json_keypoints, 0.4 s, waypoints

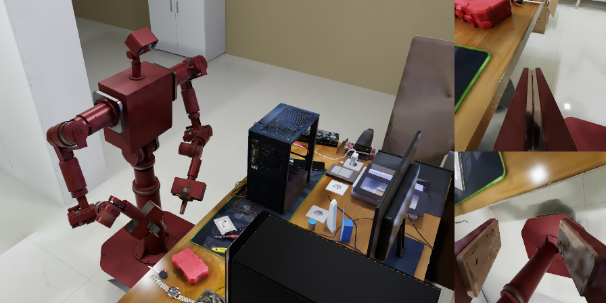R 383 -311 95, 15 51 -84, -25 -81 -54, 42. L 369 -151 67, 23 -78 -58, -96 -28 0, 0. Base. Camera 1265 -1151 1292, -45 69 -56, 83 55 0
{"right": {"points": [364.3, -372.6, 196.1, 390.5, -285.8, 111.5, 375.2, -336.0, 78.2]}, "left": {"points": [342.2, -57.2, 136.7, 359.8, -154.0, 67.2, 379.0, -148.5, 67.3]}, "base": [0.0, 0.0, 0.000]}

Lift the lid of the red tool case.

{"right": {"points": [364.2, -372.8, 195.9, 390.4, -286.0, 111.4, 375.1, -336.2, 78.0]}, "left": {"points": [342.1, -57.3, 136.7, 359.9, -154.0, 67.1, 379.1, -148.4, 67.2]}, "base": [18.1, -7.2, 0.000]}
